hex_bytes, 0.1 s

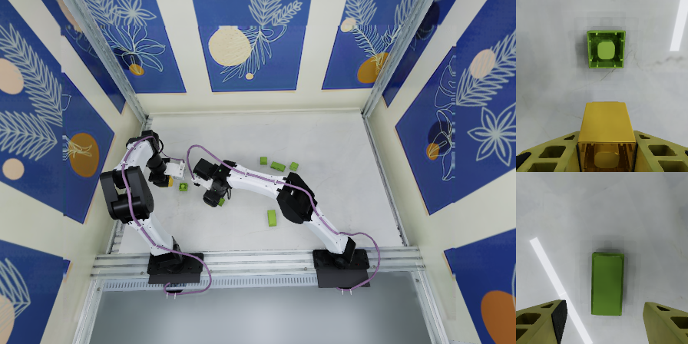R -185 902 418, -29 95 13, 43 1 90, 54. L -392 888 482, 0 100 -1, 1 -1 -100, 30. Camera 965, -1 86 51, 100 1 0

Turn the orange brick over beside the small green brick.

7EA81385B7F77FB8096BB80D80D840800800800FFF
